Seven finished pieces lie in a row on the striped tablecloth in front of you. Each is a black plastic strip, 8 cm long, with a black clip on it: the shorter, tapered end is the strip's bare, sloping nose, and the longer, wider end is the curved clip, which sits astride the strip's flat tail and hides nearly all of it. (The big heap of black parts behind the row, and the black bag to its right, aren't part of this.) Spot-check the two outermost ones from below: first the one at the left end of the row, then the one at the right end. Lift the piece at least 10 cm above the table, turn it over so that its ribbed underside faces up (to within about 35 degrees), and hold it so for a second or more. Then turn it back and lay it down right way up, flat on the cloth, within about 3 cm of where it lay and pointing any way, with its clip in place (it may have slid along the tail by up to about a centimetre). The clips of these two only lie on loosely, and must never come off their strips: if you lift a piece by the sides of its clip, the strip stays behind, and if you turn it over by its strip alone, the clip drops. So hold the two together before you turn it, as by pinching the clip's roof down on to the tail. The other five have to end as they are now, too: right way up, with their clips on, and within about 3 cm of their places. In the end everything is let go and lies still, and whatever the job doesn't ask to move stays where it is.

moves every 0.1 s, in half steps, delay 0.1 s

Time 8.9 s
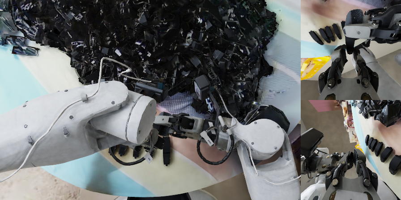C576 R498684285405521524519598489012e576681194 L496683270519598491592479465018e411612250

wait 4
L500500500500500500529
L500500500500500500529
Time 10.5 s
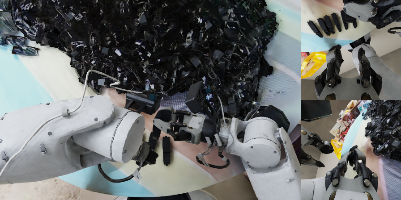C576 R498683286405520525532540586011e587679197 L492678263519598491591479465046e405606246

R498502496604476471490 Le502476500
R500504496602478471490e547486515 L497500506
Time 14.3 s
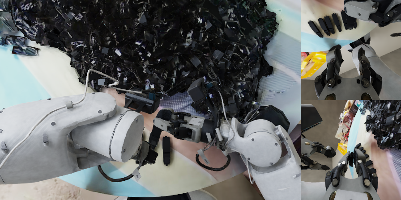C576 R498684285406522524530589536010e591678199 L492678264519598491591479465046e408595247

R500494502421518523491 L515522524
R500494504437516519491 L519528528
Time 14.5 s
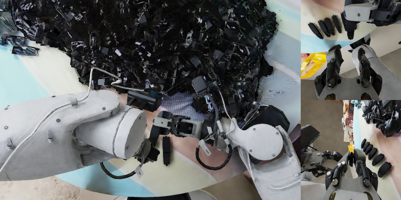C576 R498684285405522524523597504010e587679198 L493680266519598491591479465046e410596248

R500496502467508510491 L517524524
R500496502494502503491 L512520519e523496513
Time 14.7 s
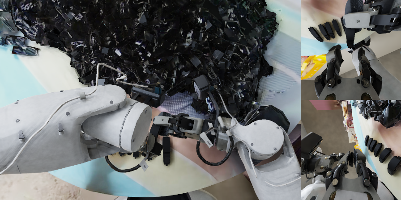C576 R498684285405521524519598489010e585680197 L496683269519598491591479465046e412597250

R502496502 L507512513e515488508
R500496504 L501506508
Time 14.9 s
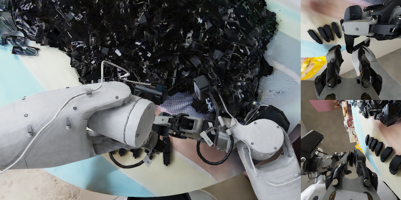C576 R498684285405521524519598489010e585680197 L496684270519598491591479465046e414596251

R500496502 L500502504500500500460
R500496502 L500502502500500500460
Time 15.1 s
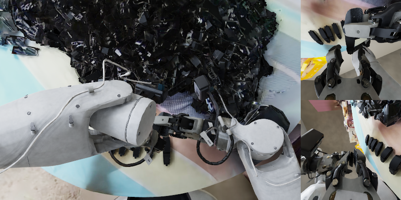C576 R498684285405521524519598489010e585680197 L496684270519598491591479465033e414596251

R500496502 L500500502500500500468
R500496502 L500500502500500500483
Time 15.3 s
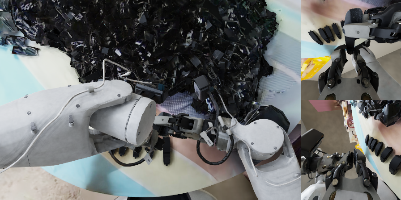C576 R498684285405521524519598489010e585680197 L497684270519598491591479465019e414596251

R500496502 L500500502500500500483
R500496502 L500500502500500500483
R500496502
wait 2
R500498500500500502535
R500498500500500500535
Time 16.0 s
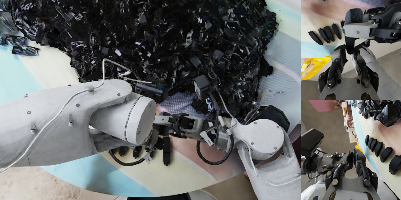C576 R498684285405520524518598489017e585680197 L497684270519598491591479465019e414596251

R514498498500500500527
R527496493500500500509
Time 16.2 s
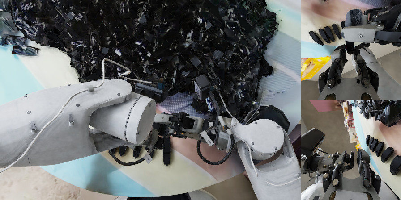C576 R498683285405520524518598490043e585680196 L497684270519598491591479465019e414596251

R556496486 L472512499500492504490
R575492478 L445522502501486506490e472494483
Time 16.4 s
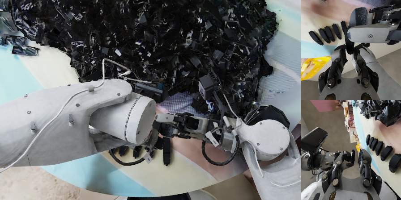C576 R505681283405519524517598490044e589678194 L493685271518598492593480468019e412596250

R551502479498488478500 L411536502503476510490e451498468
R516510480500474460500 L391542504503472512490
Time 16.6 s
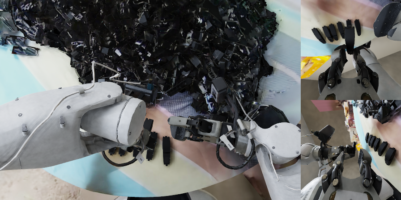C576 R509682281406529518528596489044e594677197 L484689271515599495596485476019e407596246

R500502482504462450496 L379546503500468514490
R498504480502458444500 L379548501500468514490
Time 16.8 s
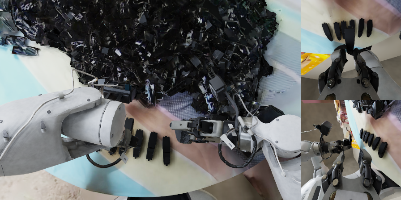C576 R509683278412546505546589494042e600675208 L471694272510599497599490487019e401597242

R498504482505458440500 L379550501502468514490
R500504484507456440500 L379552501502468514490
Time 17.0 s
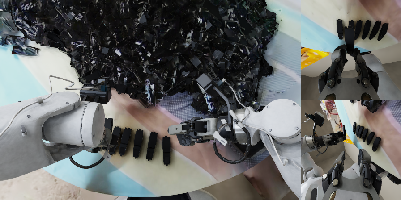C576 R509684275424564492564577503041e603670223 L459699273505600499600495498019e396599237

R502504484505456440500e524408668 L401568499501474510490
R501504488505458440500e508384668 L425584502501480508490
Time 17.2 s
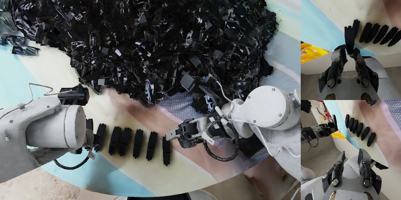C576 R508684273435575484574566512041e605663236 L451703273502600500600498505019e394601235

R507508489505458438500 L460578498500488504490
R507508489505458438500 L486566496
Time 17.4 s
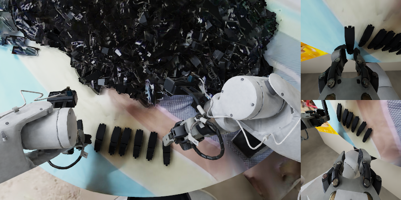C576 R508685269461588473585545528041e602646256 L446713273500600501599500510019e393606234

R507516491507464434500 L500542498
R507522491510468431500 L502524500
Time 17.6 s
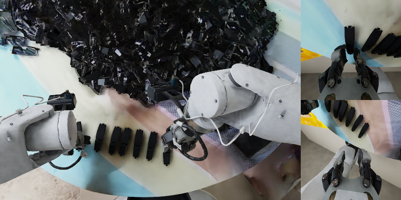C576 R508687266486595471588525539041e593630268 L446717273500600500599500511019e394608235

R513554495519502442500 L501512506
R506542503519514470500 L502506504e511490513
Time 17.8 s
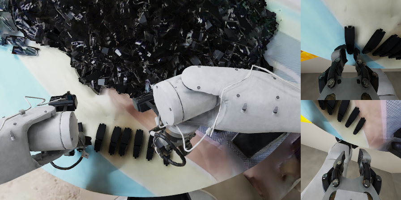C576 R507689264497596471588516545041e586619273 L446718273500600500599500511019e395608236

R520572504528536465500e383306505 L499506506e511486513
R525594507537560472500e404360497 L497502506
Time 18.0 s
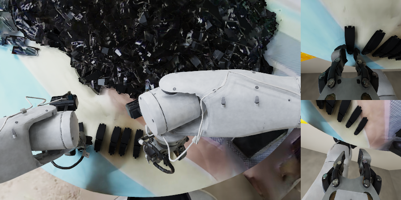C576 R504693262500597475591510539041e578605275 L446719274500600500599500511019e396607237

R529612511544580481500e432420496 L498500504
R538610516546586485500e454460497
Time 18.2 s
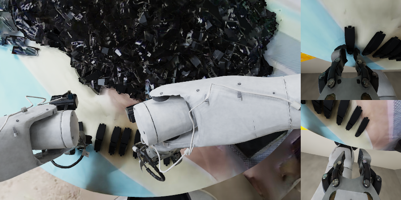C576 R502699261497598481596508527041e574600275 L446719274500600500599500511019e396607237

R544608517546588487500e456480499
R552584518536570484500e466488498
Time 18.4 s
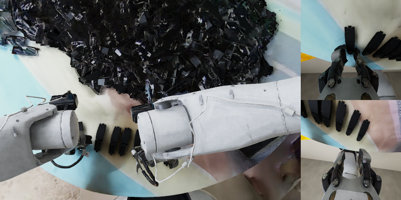C576 R502705261493599489599508511041e572599275 L446719274500600500599500511019e396607237

R556560518528552481500e476492499 Le507490507
R549534515518530484500e486496498 Le507490507
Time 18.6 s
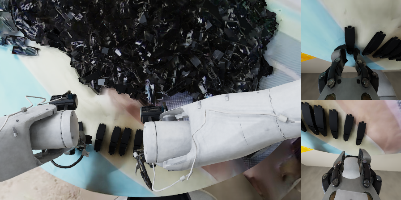C576 R506710262497600498600503496041e570599275 L446719274501600500599499511019e396606237

R520510504505506494500
R502500504
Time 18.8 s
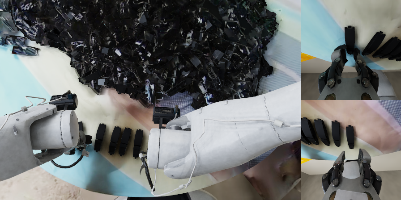C576 R508711262500600500600500494041e569598275 L446719274500600500599500511019e396605238

R502500504
R502500504
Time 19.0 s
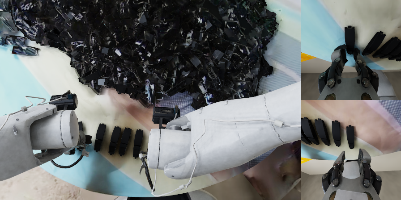C576 R508711262500600500600500494041e569598275 L446718274500600500599500511019e396605238

R501500506
R501500506
R502500504
R502500504
R502500504
R502500504
R502500504
R499514506 L500500500500500500523
R495526508 L500500500500500500523
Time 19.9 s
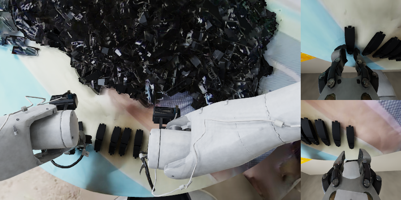C576 R508711263500600500600501494041e569599275 L446718274500600500599500511021e396605238

R496534502e462498498 L500494500500500500518
R496536500e456492497 L500488500
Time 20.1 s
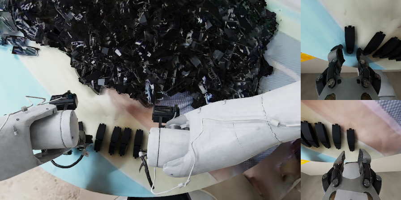C576 R507716263499600499600501493041e565599275 L446718274500600501599500510040e396605238

R504526504 L500464500e500468498
R502518504 L498442500e497454492
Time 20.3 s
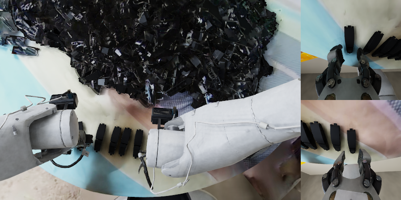C576 R507718264500600500600500494041e563599275 L447714274501600500599499511040e396601237

R500512496 L498430504
R500506496e476484495 L498432502
